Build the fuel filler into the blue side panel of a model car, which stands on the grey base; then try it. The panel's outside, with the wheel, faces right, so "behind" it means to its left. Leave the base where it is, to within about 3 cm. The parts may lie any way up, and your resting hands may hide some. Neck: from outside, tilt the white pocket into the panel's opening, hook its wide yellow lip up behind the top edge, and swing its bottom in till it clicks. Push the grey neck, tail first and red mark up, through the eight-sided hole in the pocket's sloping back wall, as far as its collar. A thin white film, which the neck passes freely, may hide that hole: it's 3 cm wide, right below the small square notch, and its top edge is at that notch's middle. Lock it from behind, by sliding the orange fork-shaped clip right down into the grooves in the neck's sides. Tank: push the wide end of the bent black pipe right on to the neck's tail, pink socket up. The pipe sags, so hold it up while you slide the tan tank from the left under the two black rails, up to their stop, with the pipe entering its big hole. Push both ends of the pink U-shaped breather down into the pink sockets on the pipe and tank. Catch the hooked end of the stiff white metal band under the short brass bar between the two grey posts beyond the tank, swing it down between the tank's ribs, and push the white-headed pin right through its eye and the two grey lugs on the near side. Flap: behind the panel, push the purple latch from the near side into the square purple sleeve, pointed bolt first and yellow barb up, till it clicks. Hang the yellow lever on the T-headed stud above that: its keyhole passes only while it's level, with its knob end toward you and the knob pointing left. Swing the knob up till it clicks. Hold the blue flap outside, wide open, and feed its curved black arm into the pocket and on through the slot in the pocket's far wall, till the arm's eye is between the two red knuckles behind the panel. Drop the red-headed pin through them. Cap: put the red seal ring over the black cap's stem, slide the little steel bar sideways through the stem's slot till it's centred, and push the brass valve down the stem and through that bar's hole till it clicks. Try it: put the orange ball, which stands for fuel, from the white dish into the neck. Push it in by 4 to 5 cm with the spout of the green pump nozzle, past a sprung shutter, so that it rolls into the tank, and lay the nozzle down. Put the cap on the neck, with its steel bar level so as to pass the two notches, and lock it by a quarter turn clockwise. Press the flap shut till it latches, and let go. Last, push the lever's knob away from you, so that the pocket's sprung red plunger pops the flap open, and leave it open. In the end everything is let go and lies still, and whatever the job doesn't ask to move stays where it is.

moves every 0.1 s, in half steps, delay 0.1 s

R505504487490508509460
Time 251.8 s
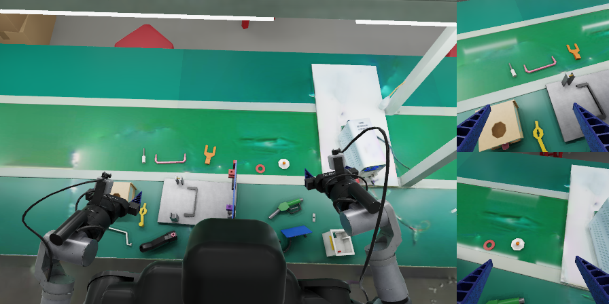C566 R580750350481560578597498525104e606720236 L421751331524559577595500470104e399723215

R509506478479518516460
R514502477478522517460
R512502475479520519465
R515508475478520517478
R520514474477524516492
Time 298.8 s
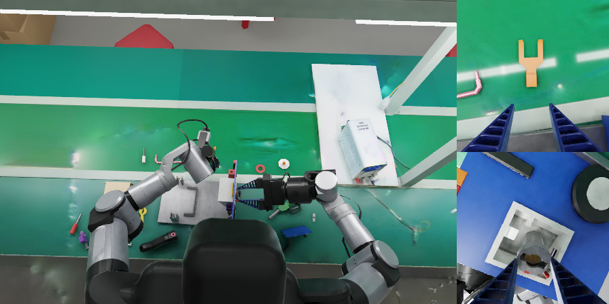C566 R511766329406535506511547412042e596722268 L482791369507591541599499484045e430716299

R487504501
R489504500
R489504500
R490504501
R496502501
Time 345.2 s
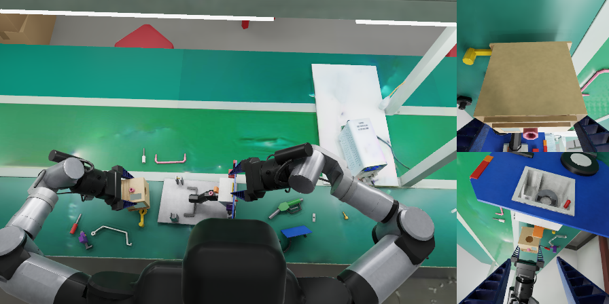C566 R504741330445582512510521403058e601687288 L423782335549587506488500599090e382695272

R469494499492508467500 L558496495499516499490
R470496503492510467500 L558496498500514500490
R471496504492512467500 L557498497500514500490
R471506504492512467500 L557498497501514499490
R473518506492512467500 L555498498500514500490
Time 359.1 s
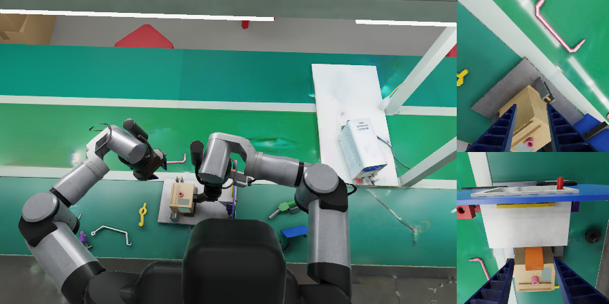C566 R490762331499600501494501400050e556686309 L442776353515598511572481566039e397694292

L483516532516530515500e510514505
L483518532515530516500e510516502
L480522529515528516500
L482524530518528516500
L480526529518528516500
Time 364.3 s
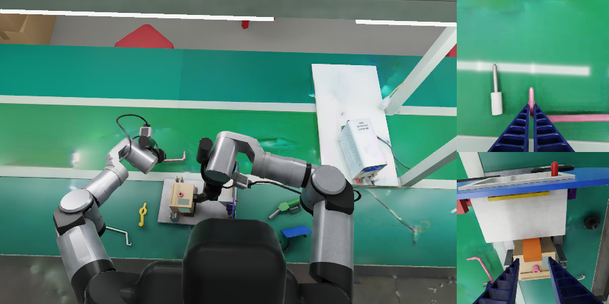C566 R486760331485599498486496401037e562688308 L431798378500591541600497507007e409706296

R483492496493514520500 L544452489498488486494
R487490501493514520500 L543452491499486484494
R491488505496516520500 L547450486498482483493
R494488505496514520500 L547450489498484483493
R497484511496516520500 L550452489499484482493
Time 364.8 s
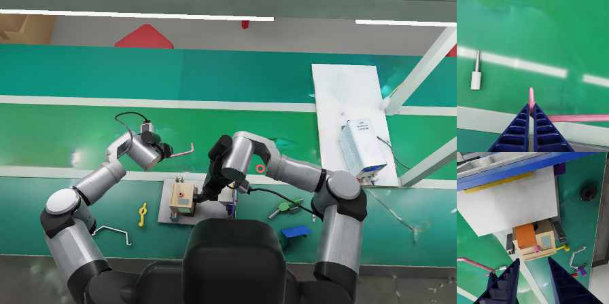C566 R483757332467594498474488404037e571692305 L443785375508591540596482522008e405701296

R501480516498520521500 L551452488498480480493e495502494
R501482513498516518500 L546462488496484484493e499506496
R505482514498518518500 L547468486496482484493
R506476519496524522500 L556466484495478480493
R508484514498516515500 L544474489496486484493
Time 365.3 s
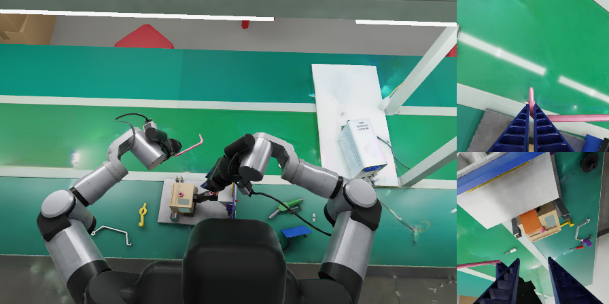C566 R484752336450586504459480411037e580695301 L456775372515591539586468541008e404701295

R513484518498516515500e531520477 L543476488496484484493
R519476523499524520500e542524469 L553470484495478480493
R518486519499518514500 L543478488498486486493
R522484518499516514500 L540478488496484484493
R534476528501526518500 L553472484495478480493
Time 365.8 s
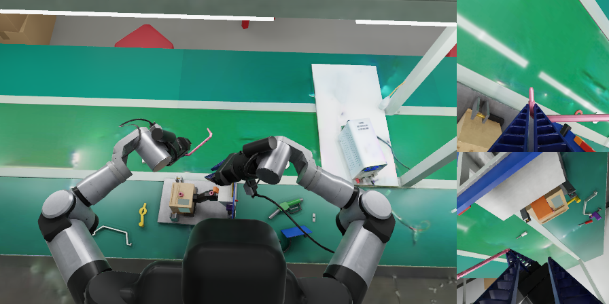C566 R488747342439579512449473418037e589699295 L466769368522589539572458555008e405701296

R527484521501518513500 L542478489498486486493
R530484518501516513500 L539480489495486486493
R544476530501526518500 L549474485492478480493
R537484523500520511500 L540478488495486486493
R536484519501518510500 L536480489496486487493e513518499
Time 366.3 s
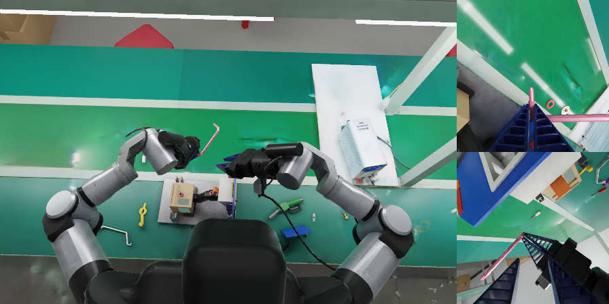C566 R498742349434571525437466430037e599699286 L478762365529587539556451567008e407703296

R550476528504524513500 L546474488495478483493e516522499
R544486522502520511500 L542478486495484486493
R545486516502518509500e526506463 L534480490496486487494
R557482518504522510500 L540476490495482483494
R560480521504522510500 L542478486494484484494
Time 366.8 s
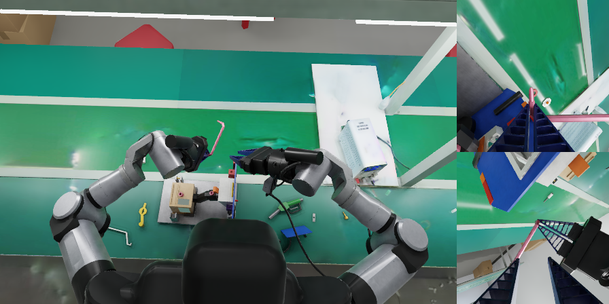C566 R511736355433562541428461442037e607699277 L489756362535585540536448578007e410707297

R559484517502522509500 L536480489495484486494
R563482518504522507500 L539478489495484486494
R564482517504522507500 L540480488494484484494
R539490510504514504500 L524488494496490490494
R511498500e502508490 L531486493496486487494
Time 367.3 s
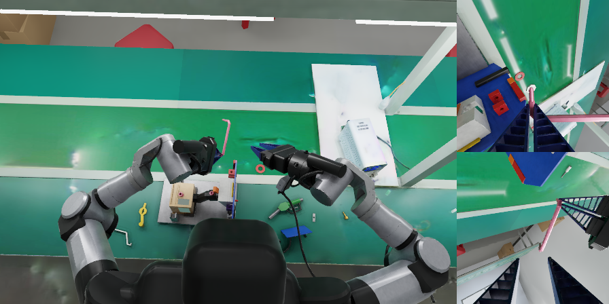C566 R526732360438557555421459454037e613696268 L498752360540582541519449584007e415710297

L547482486492476480493
L560484480488476475494
L557488483488476475494e539538492
L532494490493486487494e526528493
L529498490495488488494
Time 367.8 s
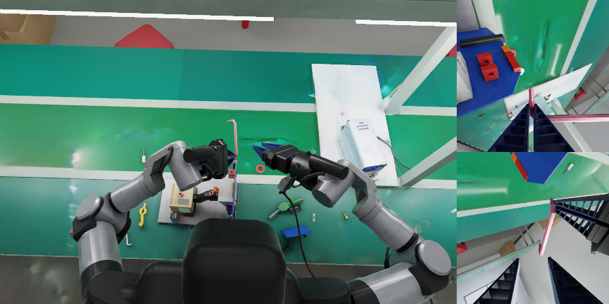C566 R526732359438557555421458454037e614697267 L510748356546578542493455589008e421715297

L531498493494482484493
L536500486492486486493
L519500494496492493493
L514500495496492493494
L516502494496490493493
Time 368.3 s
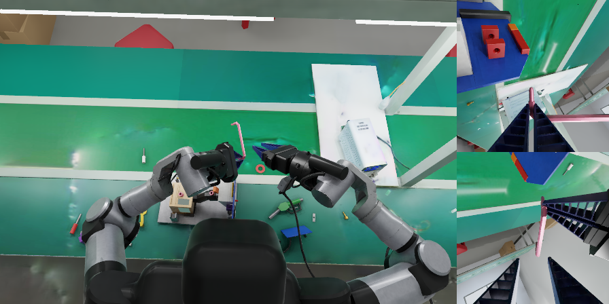C566 R526732359438557555421458454037e613697267 L516748355548576545478461589008e426719295

L517500492496492493493
L514502495497494494493
L510502496497496494493
L510500496497496494493
L510500496497494494493
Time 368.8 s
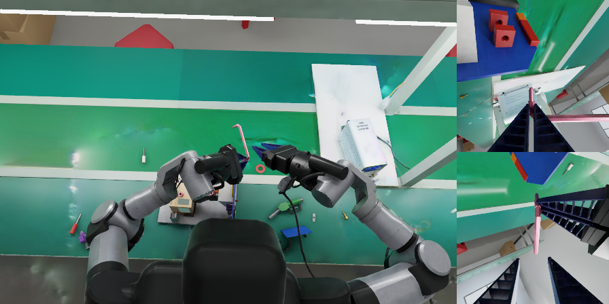C566 R526732359438557555421458454037e613697267 L520748354549574545471465589008e428722294

L510498496499496496493
L510500496499496496493
L506500497
hold
hold
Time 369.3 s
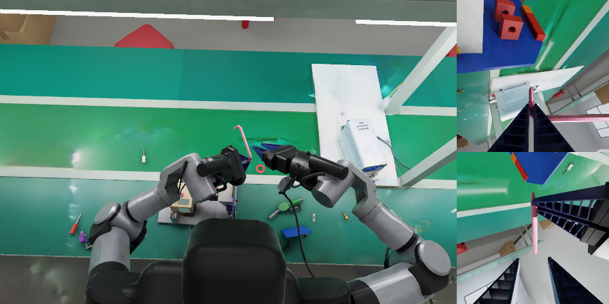C566 R526732359438557555421458454037e613698267 L521748353550573546468466589008e430723294

hold
R484514509500500500488
R472524517500502497488
R472524517500502497493
R478516515
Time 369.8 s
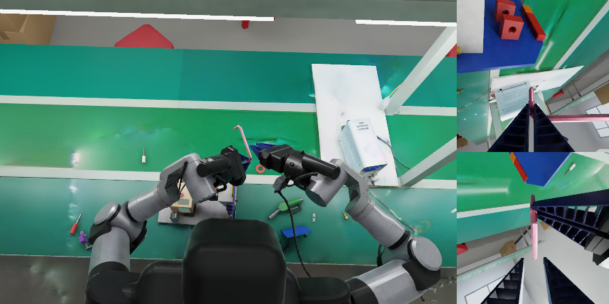C566 R522735362439557556421460454025e610701270 L521748353550573546468467588008e429723294

R485516514
R488514511
R491512508
R493510507
R494510508
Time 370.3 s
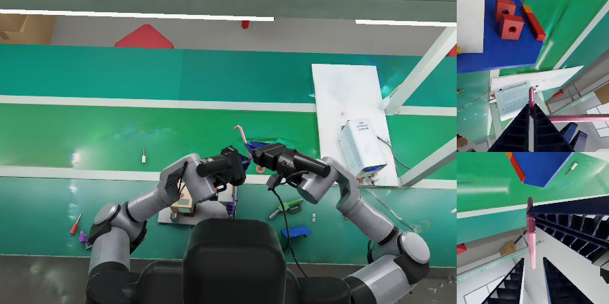C566 R518738364439557556421460454025e607705273 L521748353550573546467467588008e429723294

R494510508
R494508508
R494508508
R497506506499500499475
R500504500499500499475
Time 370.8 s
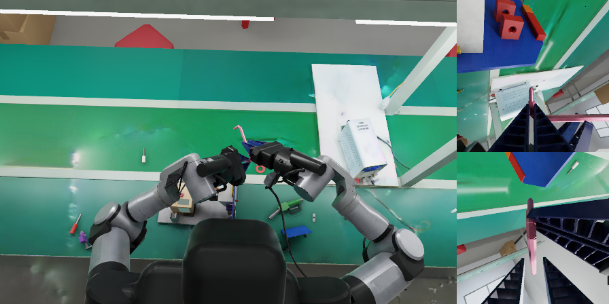C566 R517740366440557555420460455011e605706275 L521748353550573546467467588007e429723294

R500502500500500500490
R500502500500500500493
R500502500500500500493
R500502500500500500493
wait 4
L500500500500500500518
L500500500500500500518
L500500500500500500513
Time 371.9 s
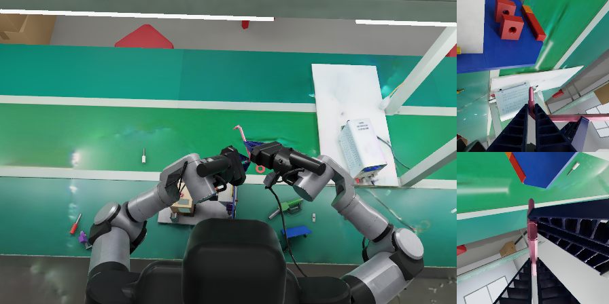C566 R517740366440557555420460455008e605706275 L521748353550573546467467588022e429723294

hold
hold
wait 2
L486480488
L471458475
L459454470500500500537
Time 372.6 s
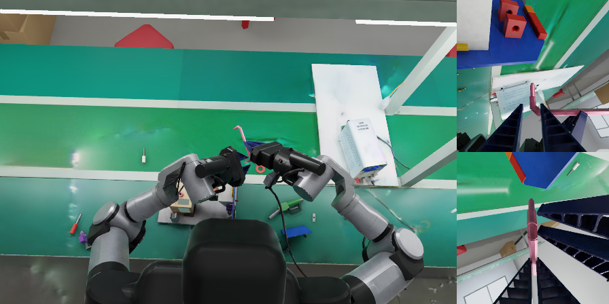C566 R517740366440557555420460455008e604706276 L519744350550573546468467589023e427723293

L456462470499500499537
R483508523499494496493 L456486478496500498523
R465518545496488490493 L457506485494502497505
R459520553495486488493 L457514488494502497500e466516469
R455522549496484487493 L450514486494500497500e465516465
